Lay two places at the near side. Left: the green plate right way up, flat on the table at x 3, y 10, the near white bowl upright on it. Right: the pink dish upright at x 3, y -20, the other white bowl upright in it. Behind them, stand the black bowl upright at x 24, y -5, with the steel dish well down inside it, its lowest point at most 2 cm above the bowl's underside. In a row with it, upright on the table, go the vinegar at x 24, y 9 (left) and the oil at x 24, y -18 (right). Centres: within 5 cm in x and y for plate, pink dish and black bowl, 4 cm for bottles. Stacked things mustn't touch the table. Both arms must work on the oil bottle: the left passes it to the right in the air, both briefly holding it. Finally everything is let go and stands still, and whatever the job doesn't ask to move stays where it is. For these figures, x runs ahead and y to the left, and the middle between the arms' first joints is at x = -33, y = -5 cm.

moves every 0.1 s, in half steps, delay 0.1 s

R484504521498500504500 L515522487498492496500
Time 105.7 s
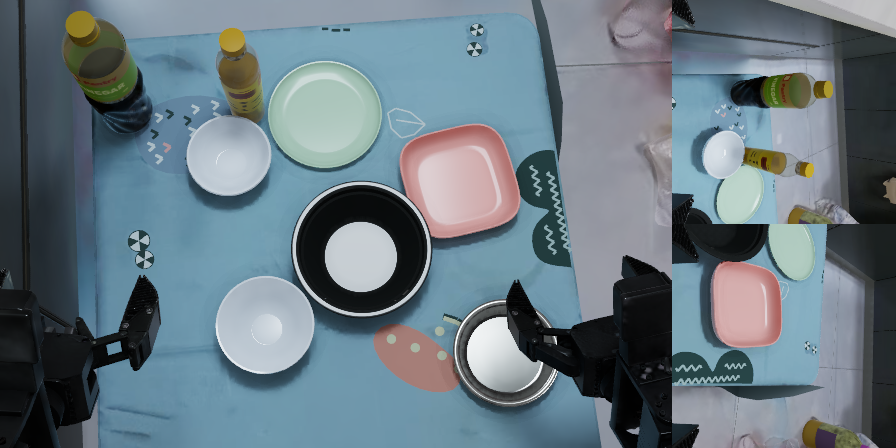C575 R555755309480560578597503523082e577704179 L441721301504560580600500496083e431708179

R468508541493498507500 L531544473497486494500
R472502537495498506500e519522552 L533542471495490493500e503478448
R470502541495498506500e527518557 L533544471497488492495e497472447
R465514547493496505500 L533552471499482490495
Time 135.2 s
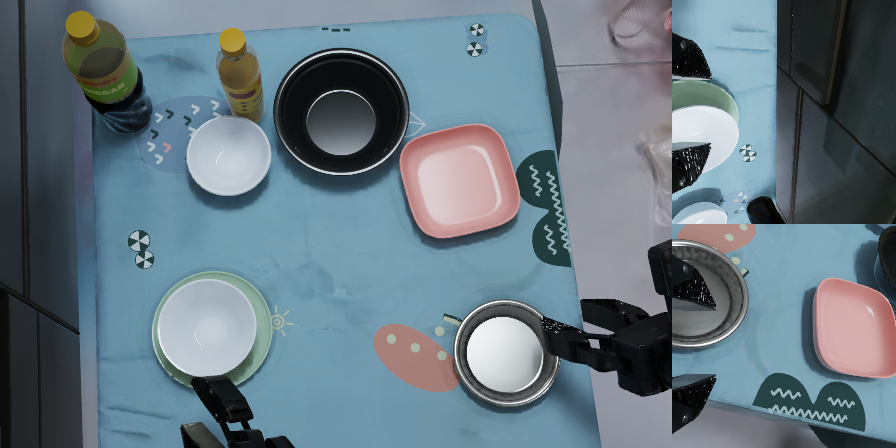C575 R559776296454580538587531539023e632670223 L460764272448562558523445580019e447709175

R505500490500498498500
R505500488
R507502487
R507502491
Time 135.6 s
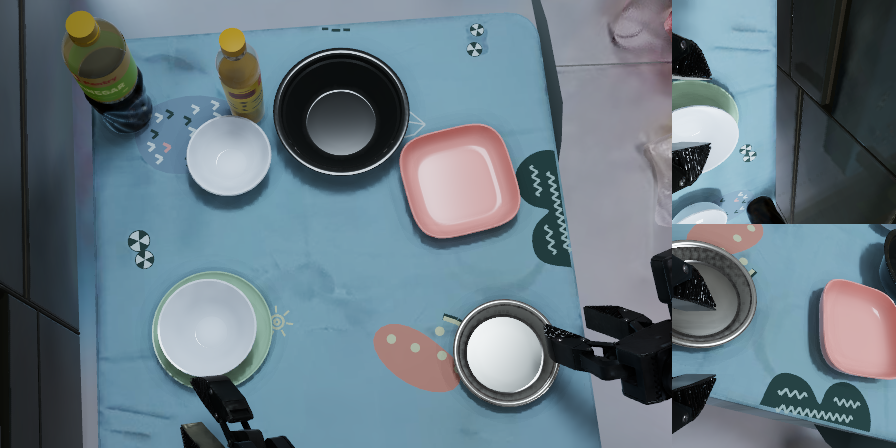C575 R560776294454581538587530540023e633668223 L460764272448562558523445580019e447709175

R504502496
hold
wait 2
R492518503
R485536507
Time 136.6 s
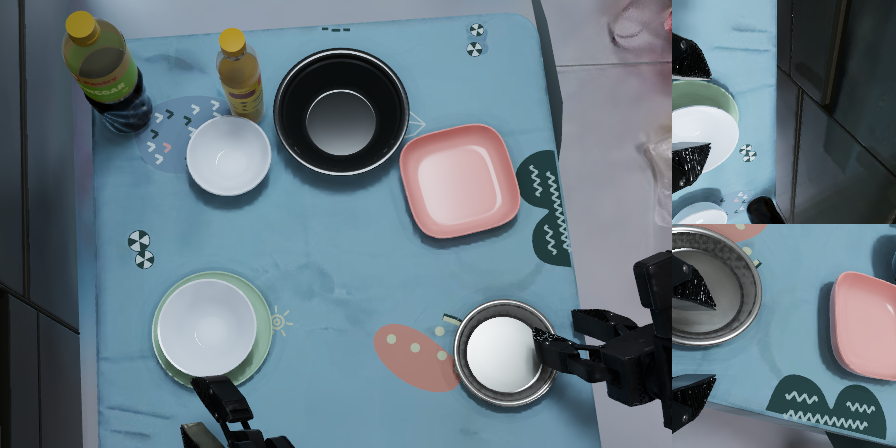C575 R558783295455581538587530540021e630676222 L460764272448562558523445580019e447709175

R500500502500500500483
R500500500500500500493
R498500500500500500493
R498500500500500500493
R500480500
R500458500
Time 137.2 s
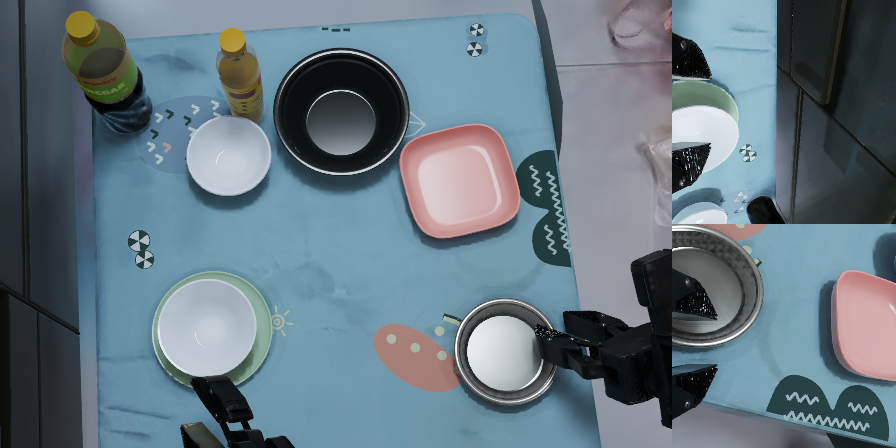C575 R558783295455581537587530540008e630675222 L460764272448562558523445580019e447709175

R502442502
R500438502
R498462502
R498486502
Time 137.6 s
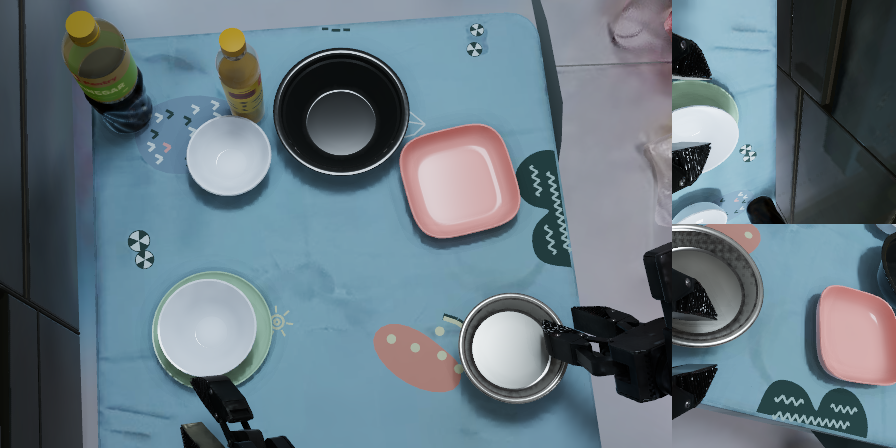C575 R558773295455581537587530540008e633668223 L460764272448562558523445580019e447709175

hold
hold
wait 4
R483490524502502496493
R467482549503504494493
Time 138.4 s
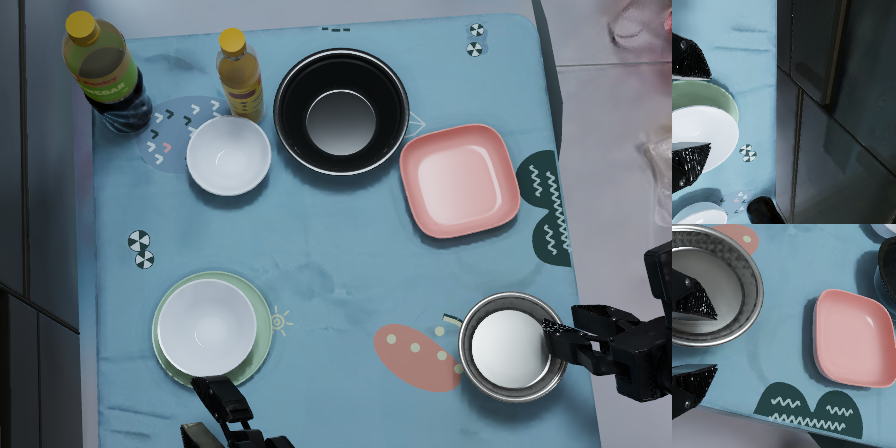C575 R558773295456582537587529540008e633668224 L460764272448562558523445580019e447709175

R468478541
R471480545504502498493
R469484549503502494493
R453474564505502494493
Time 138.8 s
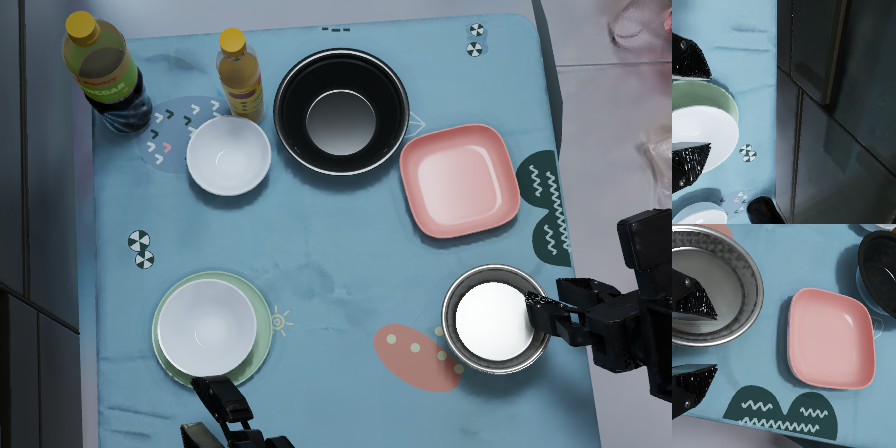C575 R552770303459582539589526538008e629675226 L460764272448562558523445580019e447709175

R472482543
R470484543502502498493
R467490549501504494493
R452480562503504494493
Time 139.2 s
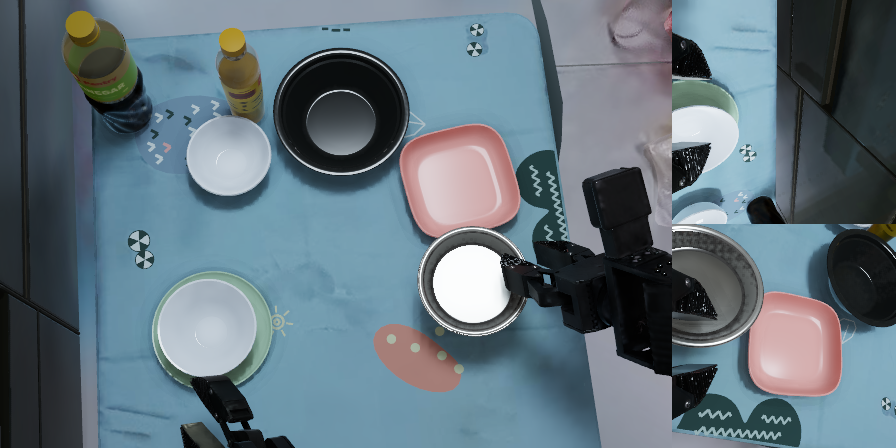C575 R546766313463583542590522537008e623682232 L460764272448562558523445580019e447709175

R470486543
R470488543502502496493
R467494551503504494493
R452486562502504496493e439536546
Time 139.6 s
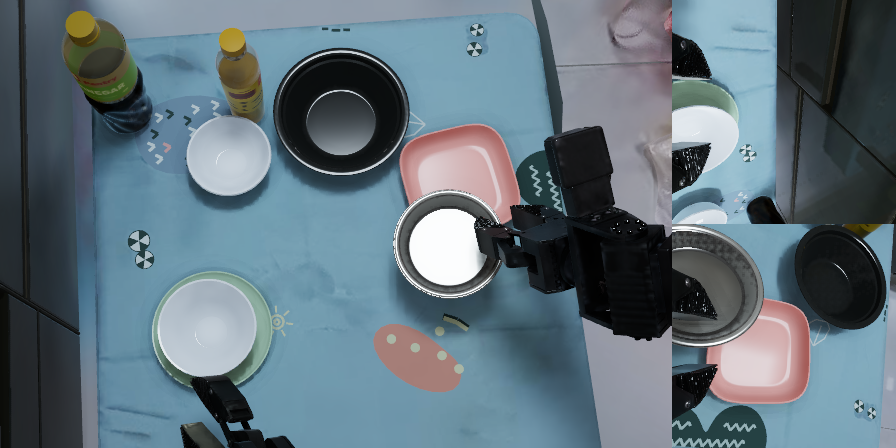C575 R539764323467584544592518535008e615688240 L460764272448562558523445580019e447709175

R472492541e457524530
R472490543502502496493
R470492555505504492493
R453490564505504494493
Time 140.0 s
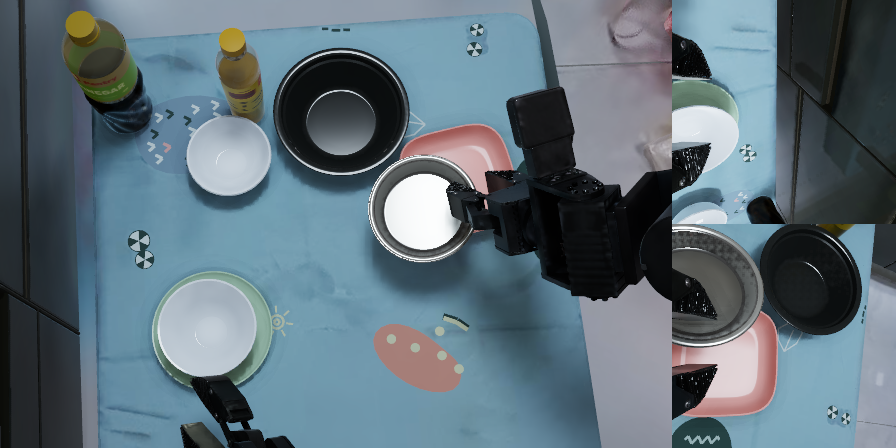C575 R532762332471584546593514533008e606693247 L460764272448562558523445580019e447709175

R470496539
R472498541501502494493
R467500551501504492493
R454494556503504494493
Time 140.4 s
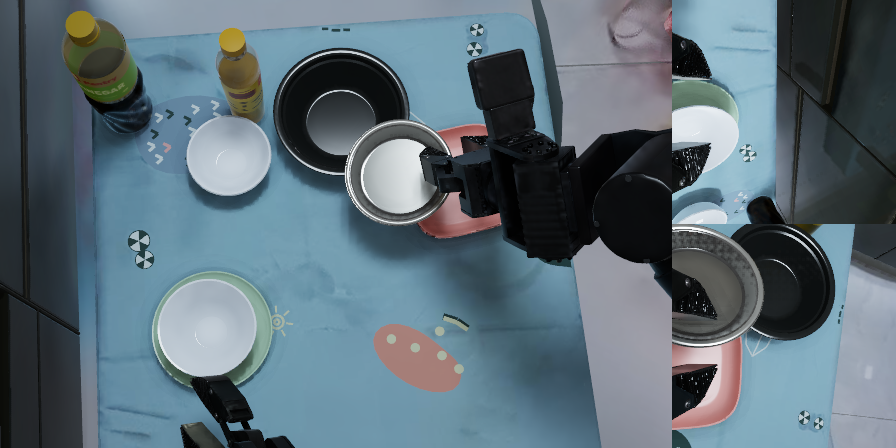C575 R527762340475584547594510531008e597695254 L460764272448562558523445580019e447709175

R462498557503504494493
R460502558503504492493
R467502545
R468504543500502496493
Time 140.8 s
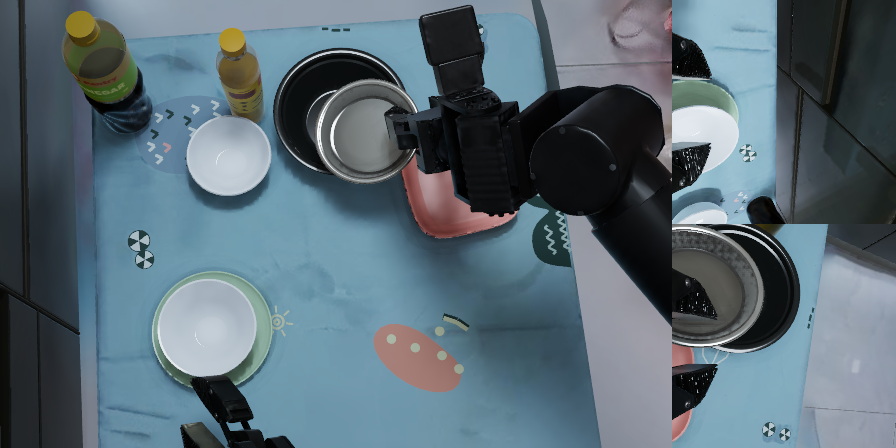C575 R517761353480584550596506528008e584694264 L460764272448562558523445580019e447709175

R471510549501504494493
R472504535
R484518521
R492534515500500496493
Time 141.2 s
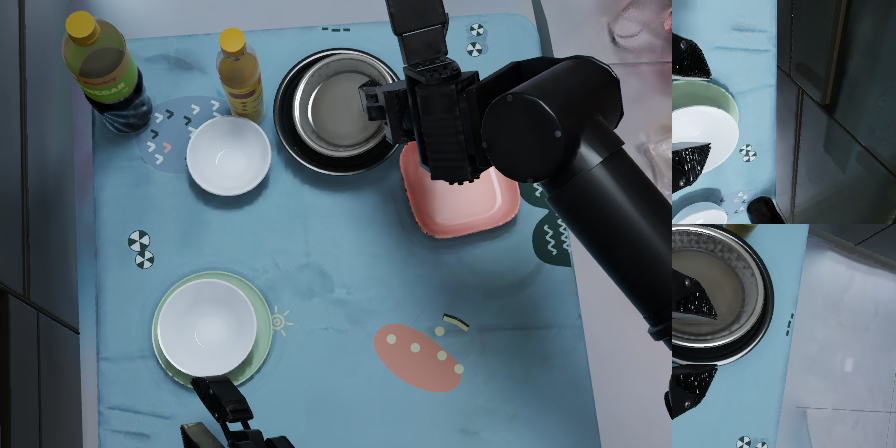C575 R512762361483584551596503526008e575691270 L460764272448562558523445580019e447709175

R487532511
R491526505
R500522504
R500520500
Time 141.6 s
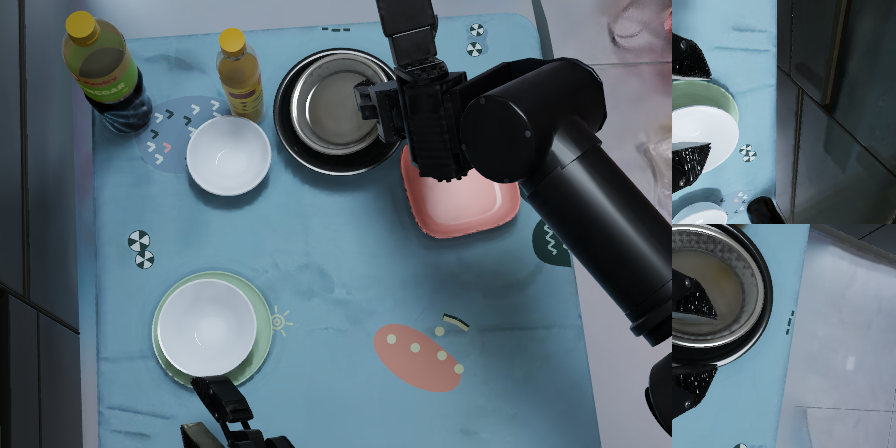C575 R511768363485585551596502526008e571690271 L460764272448562558523445580019e447709175

R496518498
R496512498
R496512498
R496514498
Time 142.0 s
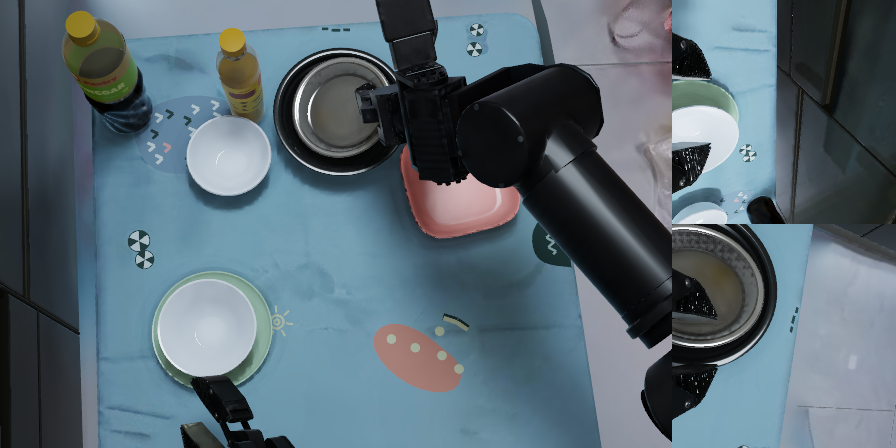C575 R511771363485585551597502526008e570691271 L460764272448562558523445580019e447709175

R496518498
R496514498e503494506
R496508498e505494507
R504500502
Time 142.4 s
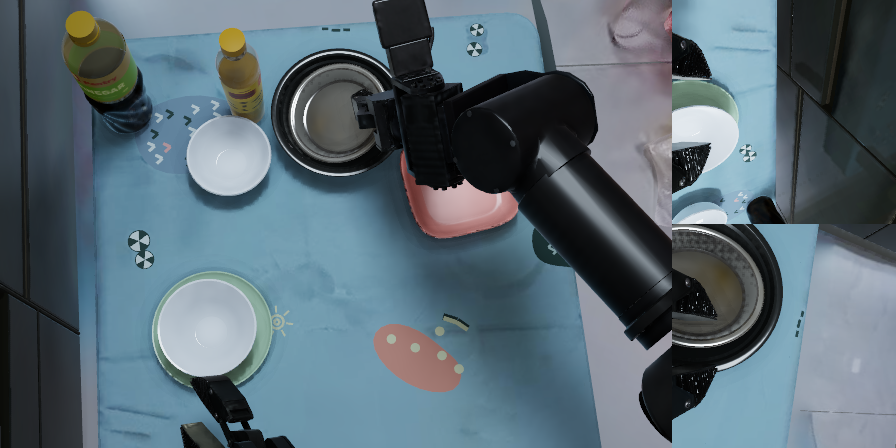C575 R510774362484585551596503526008e570690271 L460764272448562558523445580019e447709175

R504498502
hold
hold
hold
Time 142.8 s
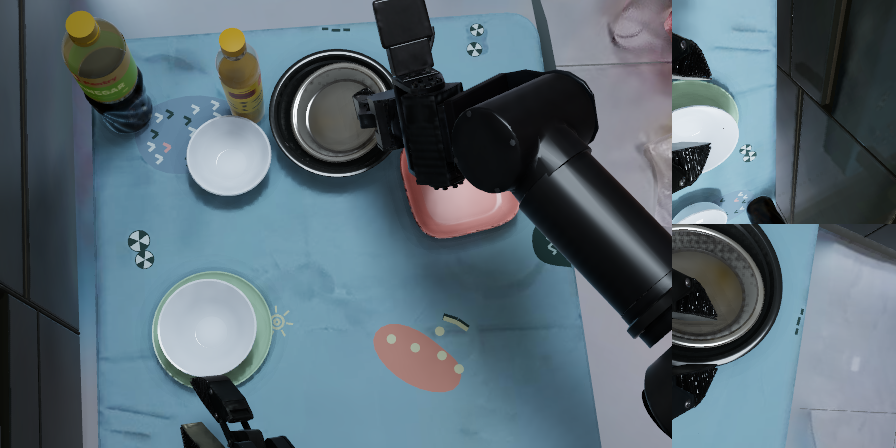C575 R511774362484585551596502526008e570690271 L460764272448562558523445580019e447709176

R500500502502500500514 L503498528495500489500
R500500502502500500511 L506496559492500481500
R500500498500500500509 L500488556497500488500
R502504496 L500492556497498488500
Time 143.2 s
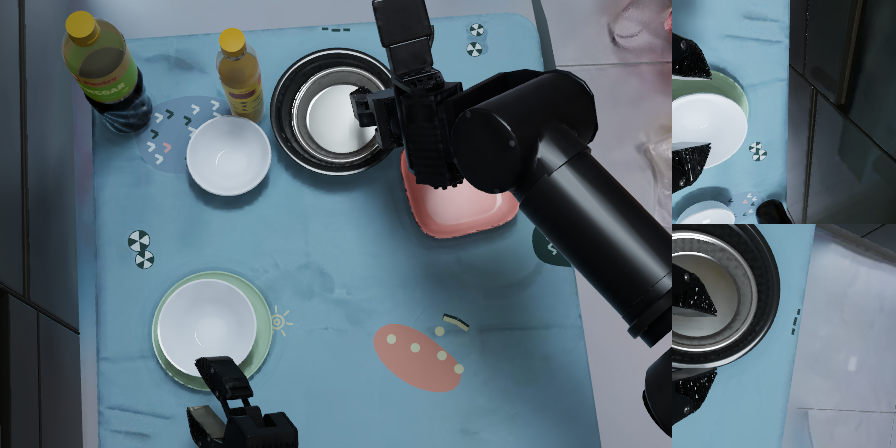C575 R511773363484584552596502526015e570690271 L461764278453569555519446582019e446711180

L506500561492498481500
L504492581492498479500
L502492559495500485500e504510539
R500482496 L502496560495500485500e508508539
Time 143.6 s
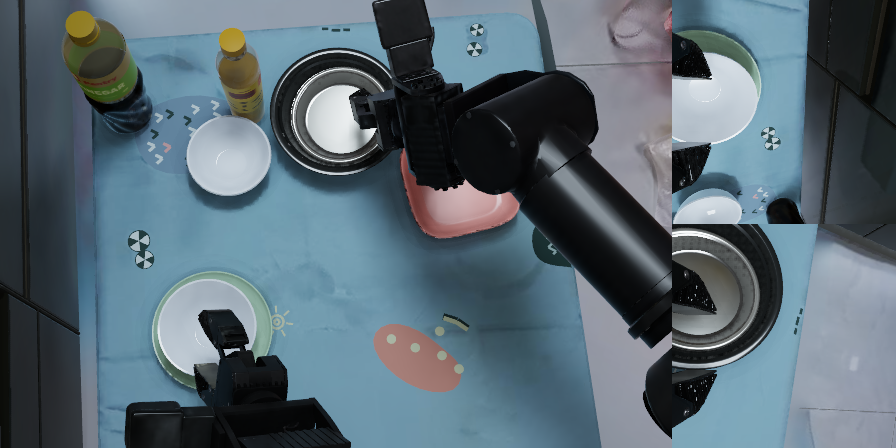C575 R511774362484584551596502526017e571690271 L463764290461577551512450586019e445713189

R503466490e526492503 L506506565492498481500
R501456490e530492503 L502500579494498481500
R507464475503500492500 L502504577492498481500
R505470454503500488500 L502510577492498479500
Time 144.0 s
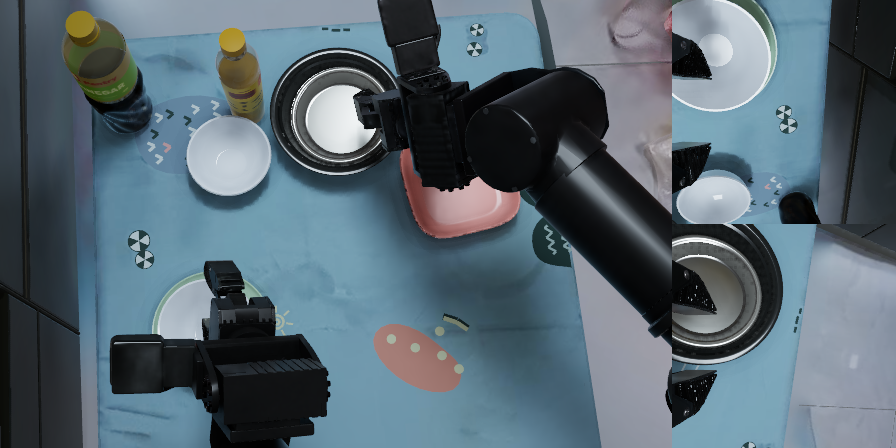C575 R512769361485585551597502526017e574689271 L464765300470583547506453588019e447715197

R501482454503498492500 L502506562494498483500e485500569
R503502452503500490505 L502508562493498485500e481496572
R510518445506502484505 L503514569492500483505
R500518458503500490500 L499506550497498490500
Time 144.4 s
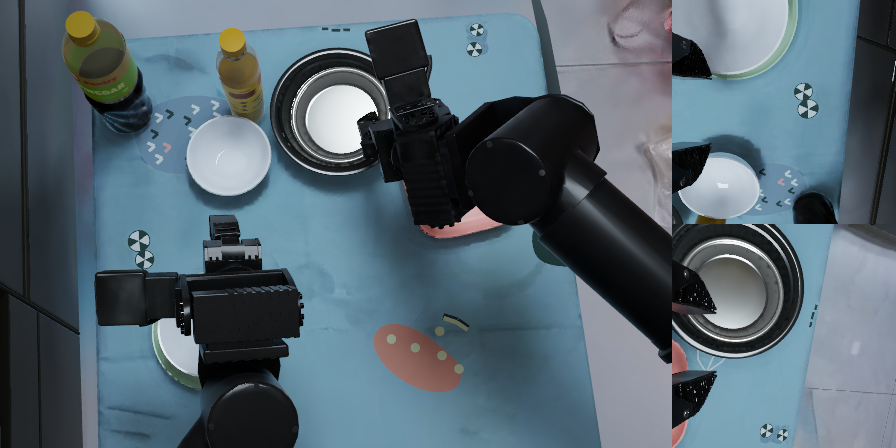C575 R514766351494584554596491525019e578693266 L466769314483590540499459591019e445715211

R500518460501498490500 L498506544497498490505
R508514461503500488500 L506516545493500487500e480488556
R502516464501500492500 L498506538497498492500e469486553
R501516468501500492505 L495502534498500496500
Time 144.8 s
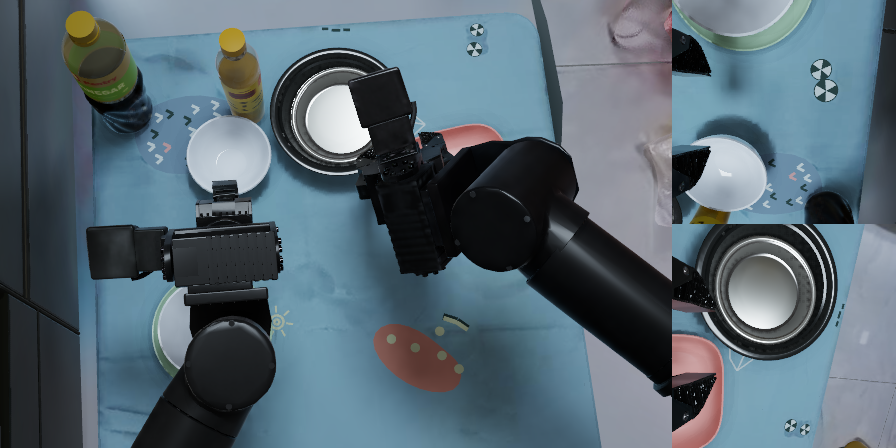C575 R515770343500584555595483525021e579697262 L467771323491593536494463593024e444713221

R503510474503500492505 L501508528497500494500
R497512470501498494500 L499508526499500494500
R500510476501500494500 L500504522498500496500e481488530
R502508482503500494500 L500506516498500496500e475486532
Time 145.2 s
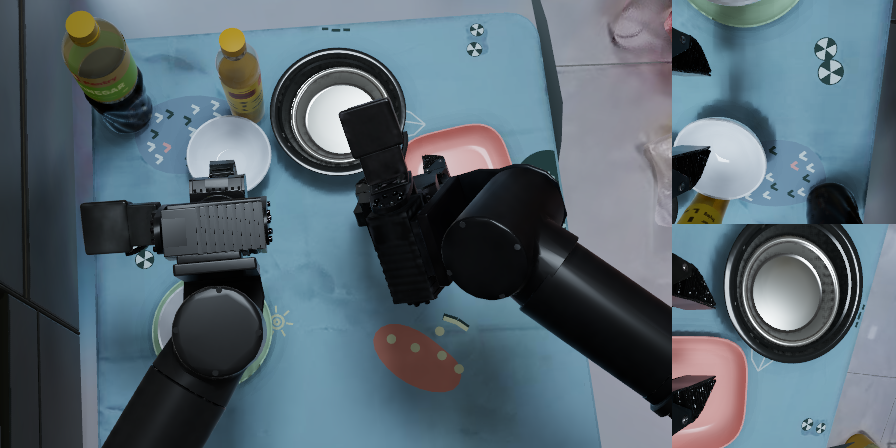C575 R516772338505583556595478524025e579699259 L467773328495594535493465593024e442712227

R498508482502500496500 L496500518
R498506484500500496500 L497502514498500498500
R499504486 L497502508
R499504488500500496500 L497498506e480490516
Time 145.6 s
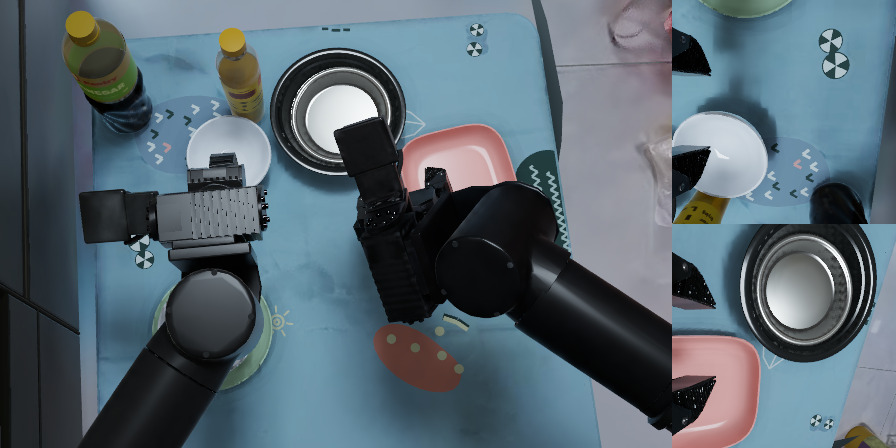C575 R517774335508582557594475524026e579700257 L467774330497594534492466594024e439710231

R499506486 Le476490516
R497504490 L496498504
R496500496
R498498500
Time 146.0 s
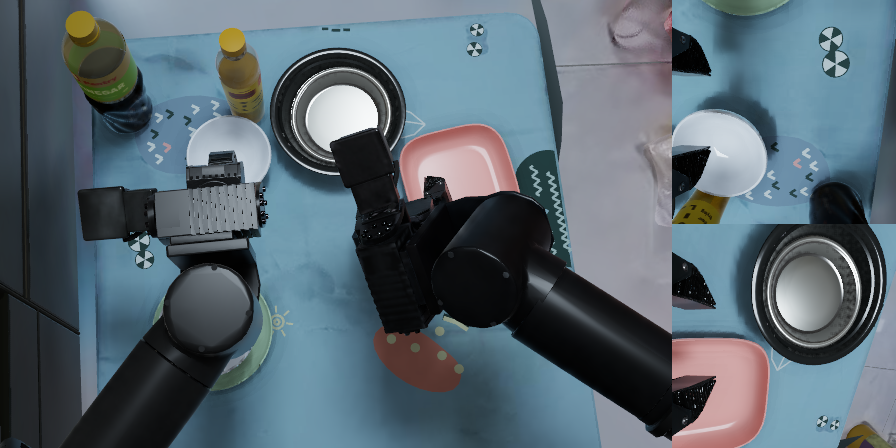C575 R517775332509582557593474524026e579701257 L467774330497594534492466594024e437709233

hold
hold
R501514506 L500514504
R505528513 L499528508
R507536513 L501532508
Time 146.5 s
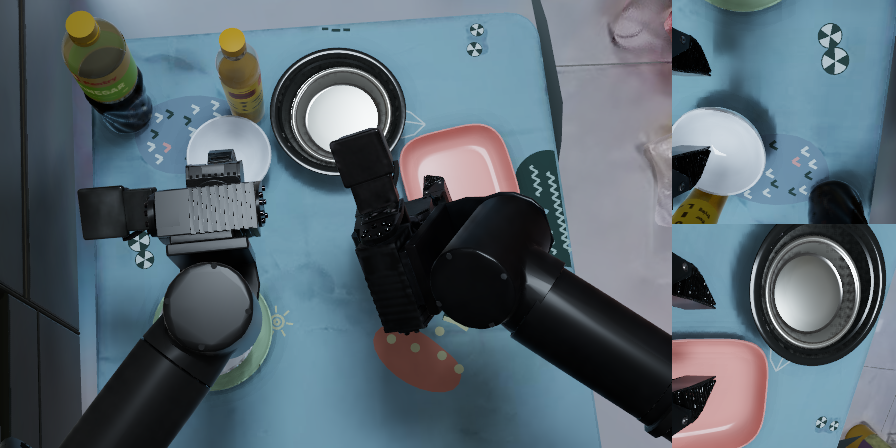C575 R517776333509582557594474524026e578701257 L467775331497594534492466594024e437708233

R507532515 L501530510
R503526512 L499522510e496492516
R503520510 L499518508e492492517
R501510506500500498474 L497508506500500502475
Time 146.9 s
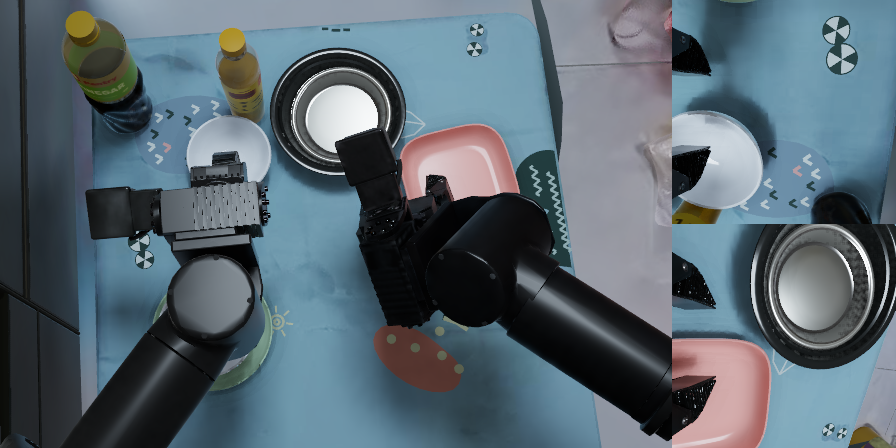C575 R518782335509582557593473524026e577701257 L467781333498594534492466594024e438708235

R502504502502500498474 L498504502500500502475
R498500502502500500482 L500502500500500500483
hold
hold
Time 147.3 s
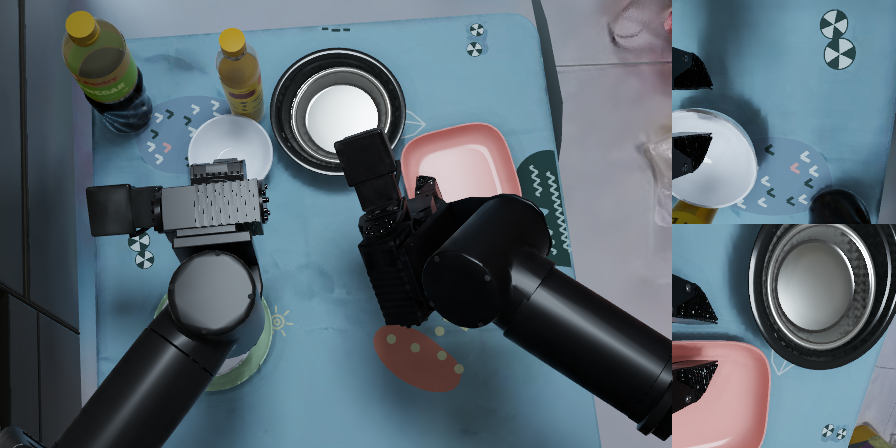C575 R518783336509581557593473523002e576701257 L467781333497594534492466594003e438707236

hold
hold
R500478500 L495482487
R500458500 L490462477
R501440506 L488442483
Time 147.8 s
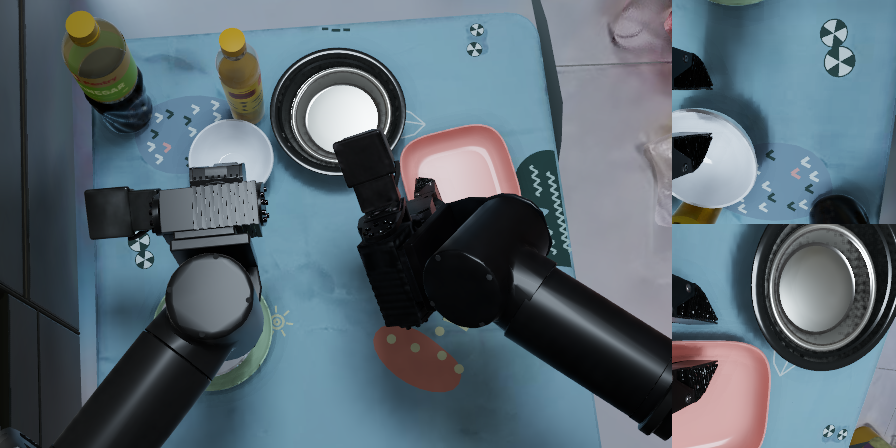C575 R518782335509582557593473524002e577701257 L467781332498594533492467594003e437708236

R501436508 L491434491
R499458508 L496458500
R499482506 L498482504
R504496502 L498494504
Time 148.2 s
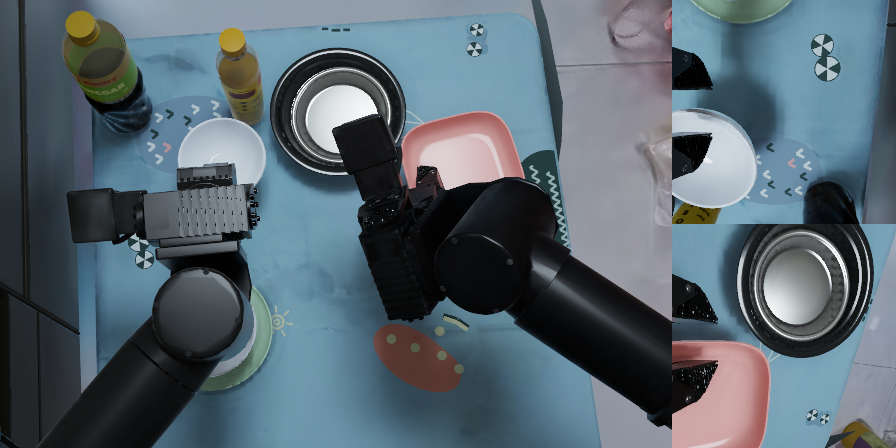C575 R517772335509582557593473524002e579700258 L466771329498594533492467594003e432707234

R504498502 L497494506
R504498504 L497494506
R504498504 L497494506
R502498502 L498496504
L498498502
L500498502
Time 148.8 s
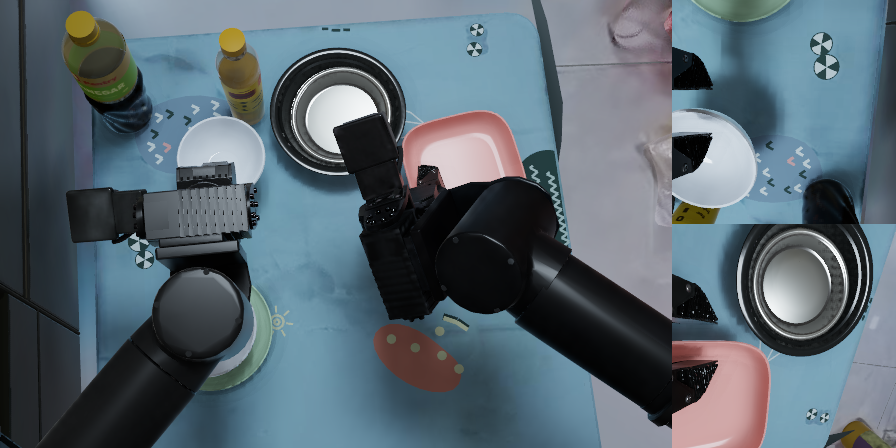C575 R518772336509581557593473524002e579700258 L465771329497594533492467594003e432707234

hold
Le493496505
Le493496505
hold
R502502476
R505506450
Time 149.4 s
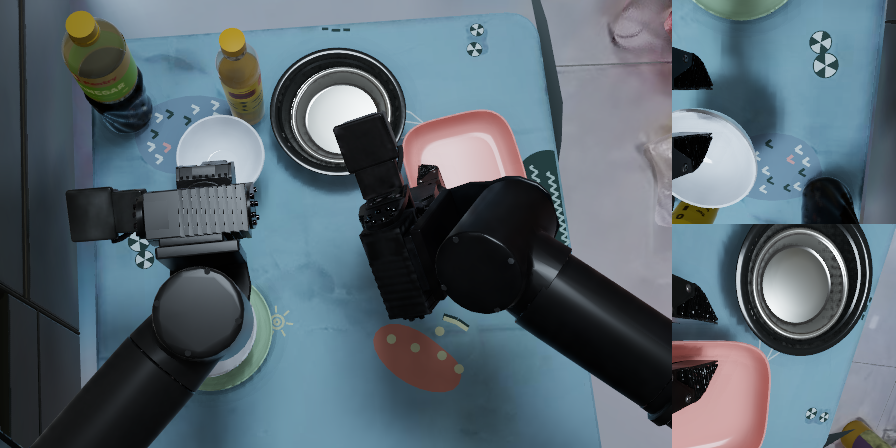C575 R518772335509581558593473523002e580700257 L465770329497594534492466594003e431707234

R501514426500500504499
R500516420
R498514440
R498512441500498502499
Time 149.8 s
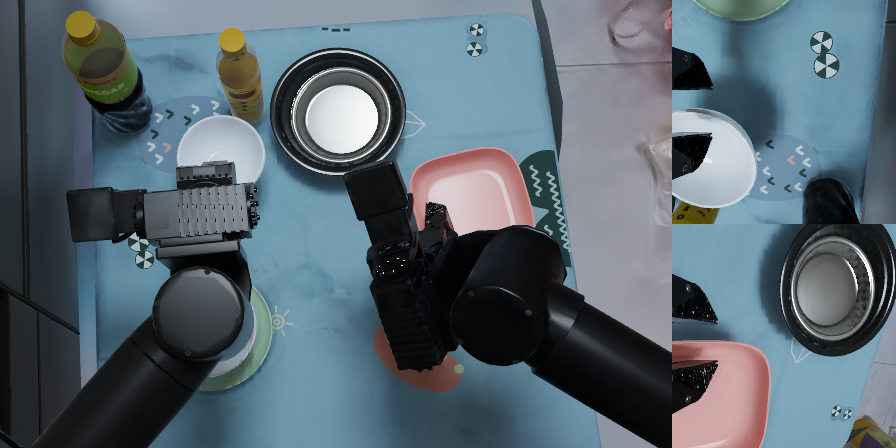C575 R520773325509581558594474522002e584703251 L465771329497594534492466594003e431707234

R500510436e518520443
R502516424500498502499e518522436
R497512429
R500506460500500504499
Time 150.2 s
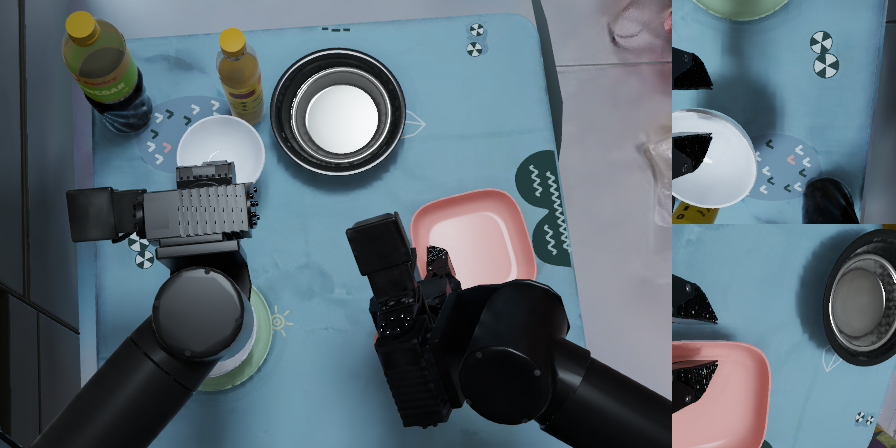C575 R520775312508581559594474523002e588706241 L465770329497594534492466594003e431707234

R499508468
R499512466
R498514464
R498518476e499510472
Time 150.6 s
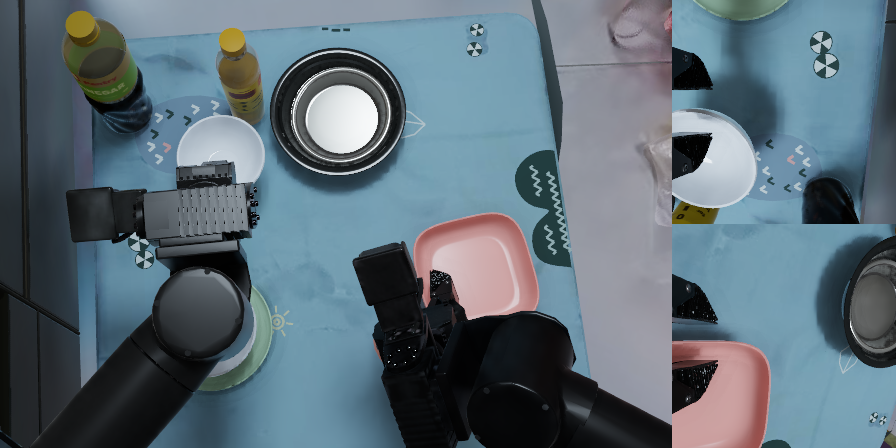C575 R521776307507580559594475522002e590707237 L465770329497594534492466594003e431707234

R499520486e495510473
R495520485500500502499
R497516490
R497516492
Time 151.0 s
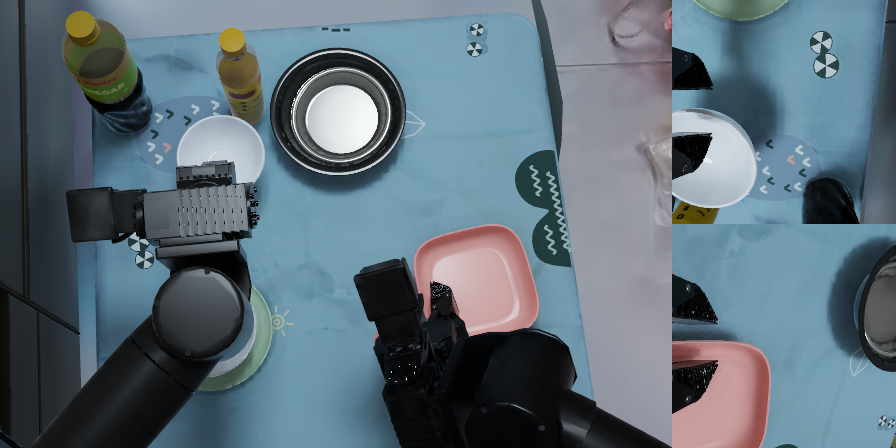C575 R521780304507580560594475522002e590708233 L465770329497594534492466594003e431707234

R497518494
R497518494
R495512493
R495506493
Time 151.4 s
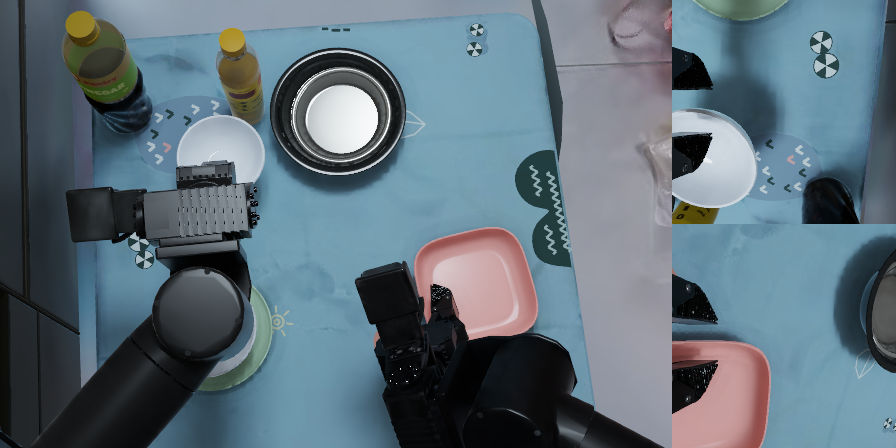C575 R521782304507580560594475522002e590708232 L465770329497594534492466594003e431707234

R495504493
R495504493
R495504493
R496502496
hold
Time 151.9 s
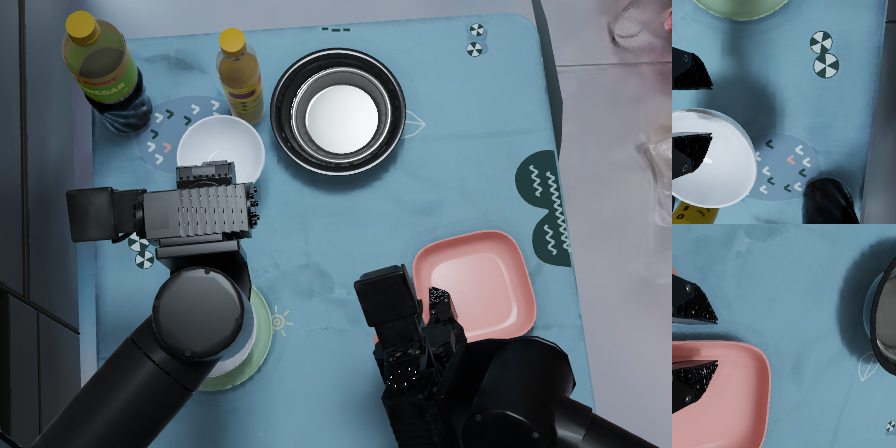C575 R521783303507580559594475523002e589709232 L465770329497594534492466594003e431707234

hold
hold
R498500500500500500517
R498500500500500500517
R500500500500500500515
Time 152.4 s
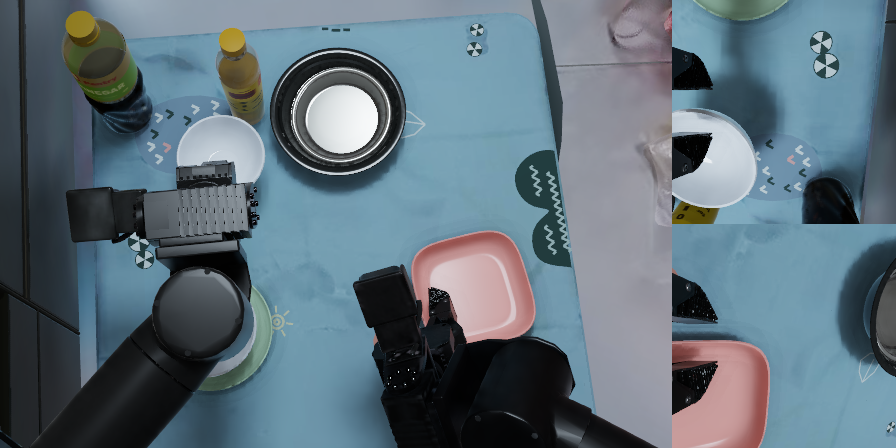C575 R521783303506580559594476523003e589709232 L465770329497594534492466594003e431707234

R502500500500500500507
hold
hold
hold
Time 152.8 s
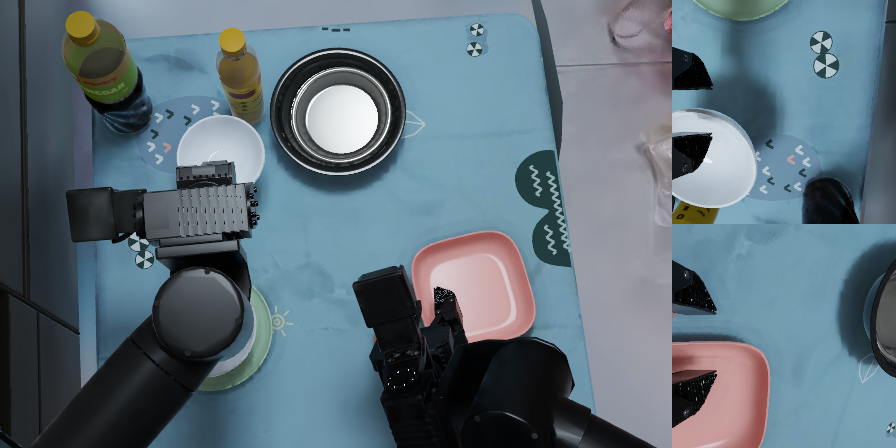C575 R520783303506580559594476523017e589709232 L465770329497594534492466594003e431707234

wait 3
R495472491
R490446481
R502432500503496506509
R518432520507490511509
R529438531509492509507e549480491 Le487492509
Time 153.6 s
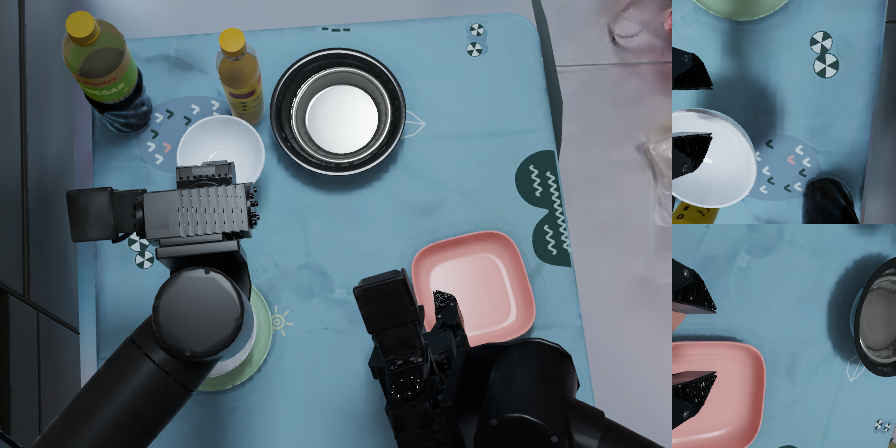C575 R520774301503580560594478525021e593707232 L465770329497594534492466594003e431707234

R528450539511490511514e551474491 L517494492500506500498e483492506
R535462548511488515512 L534488483502514502498
R551466557513488513509 L547488476500518500498
R543464555513488513514 L555490469500522500498
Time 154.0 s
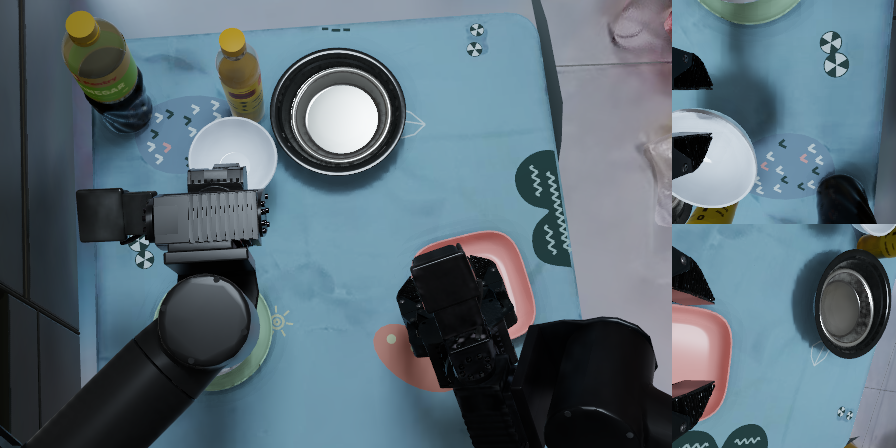C575 R527765309490576565594485532034e605700231 L470769327499594534497466594003e429706235

R539468548511488511511 L562490466500524500498
R538470546509488511509 L568488463500526500498
R525482531505494507500 L543494474500518500498
R525482531508496505510 L543496474500518500498e491494507
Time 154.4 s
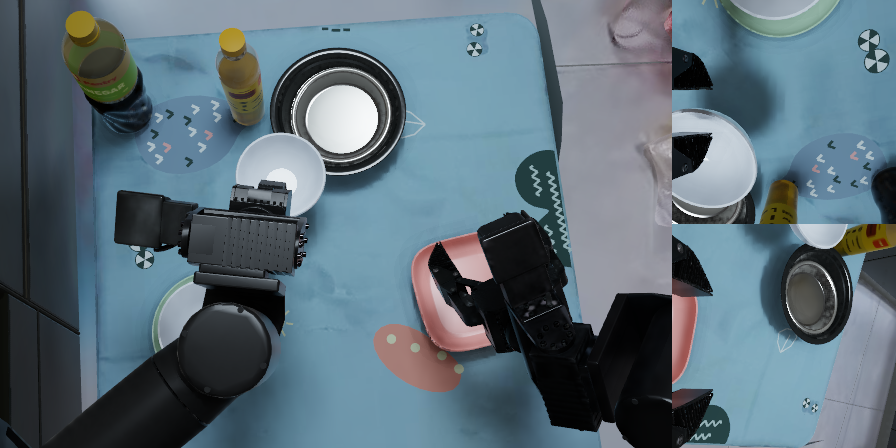C575 R534759318478570568592490539045e616691232 L481766322505594535512465593003e429706234

R525482533507492509509 L553496469498522500498e493494509
R538478542509490509507 L570492465498526500498
R525486529506494505500 L544496478500516500498
R524488524504496504508 L545498476500516500498
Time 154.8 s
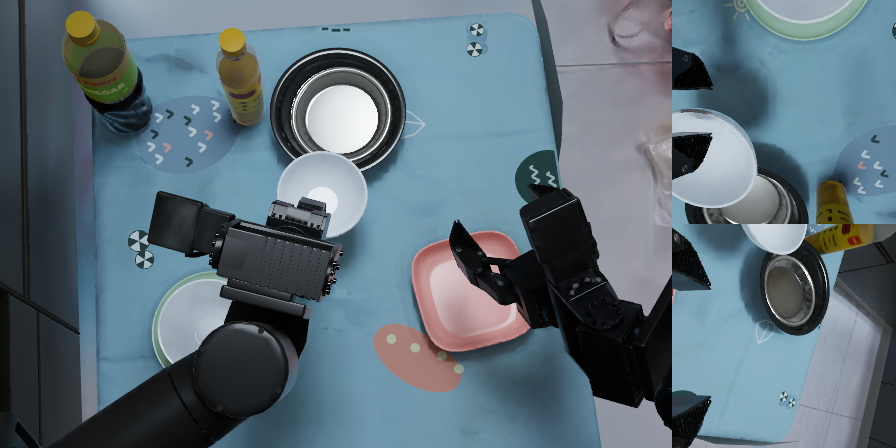C575 R538755324470565570590494544053e622685231 L491765316509594533526466590003e429705235

R522484526505494509507 L555498471500522500498
R534480538507494507506 L572498463500528498498
R522490522504496502500 L545500476500518498498
R520490522504498502507e505494492 L545502476500516500498e502492518
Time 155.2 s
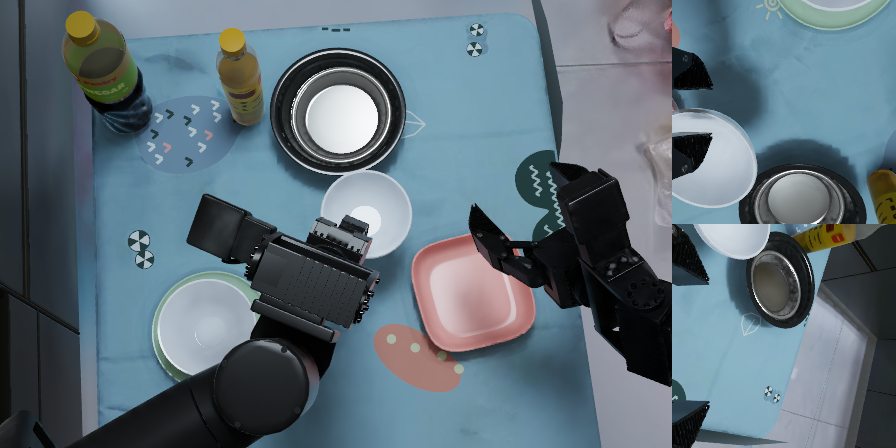C575 R542752329464561570588497548060e625681231 L502764311514594532538465586003e430706236

R518484524505494507506e507492493 L555504471500522500498e508492523
R525484529507496507505 L564506466500524500498
R527488527506496505506 L564508466500524500498
R524488524503494506505 L566510466500526500498
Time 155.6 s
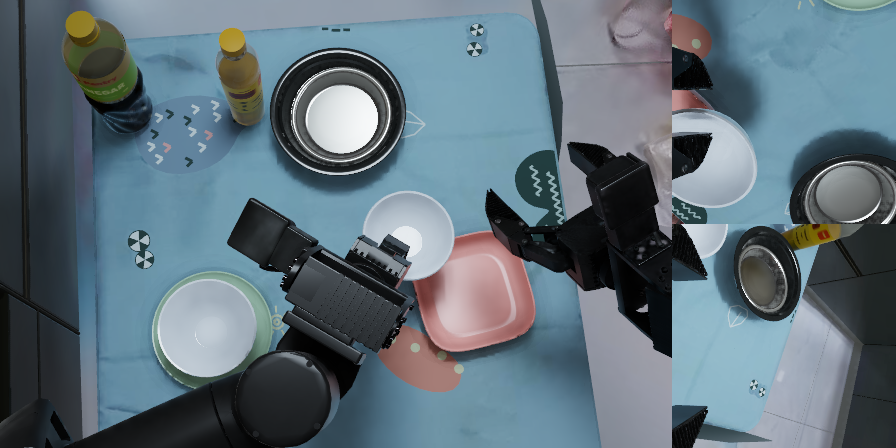C575 R545750333459557571586498551065e626679230 L511765307518594530548465580003e431705238

R520488522504496504500 L551510473500520500498
R518490522504498502505 L549516473498518500498
R514492518504498502500 L551522473498520500498e518494518
R515492516 L536516477500514500498e512492517
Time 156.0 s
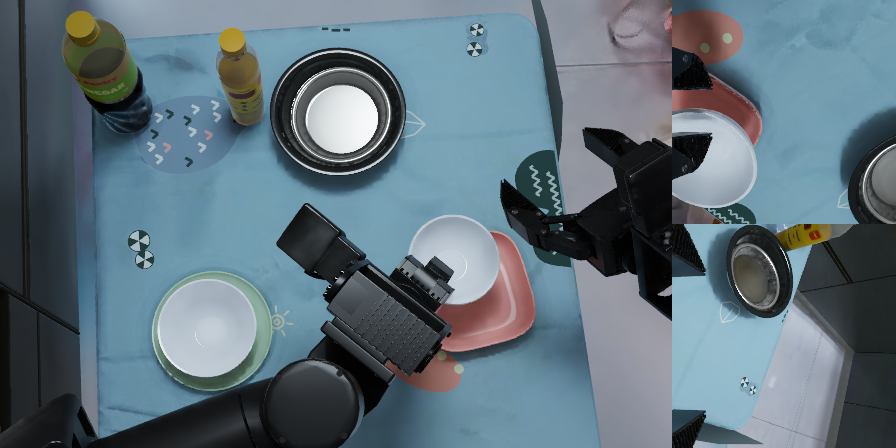C575 R548748336454554570584501555070e627677230 L523767301523593527561464571003e436705240

R507494509 L519524488500508502498
R502498504 L513536491500506502498
R502498504 L513536489
R502498504 L507530491
